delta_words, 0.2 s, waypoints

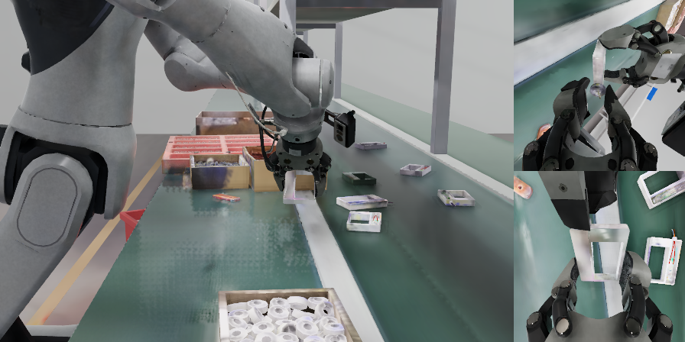R 79 248 1109, 6 79 61, 99 0 -10, 60. L 68 210 1167, -8 65 -76, -8 -76 -64, 19. Camera 309, 0 19 98, 100 0 0

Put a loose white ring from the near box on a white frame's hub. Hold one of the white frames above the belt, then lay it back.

R down 1 near 1 tipaway 0 close 39 L down 1 near 3 tipaway 0 open 15
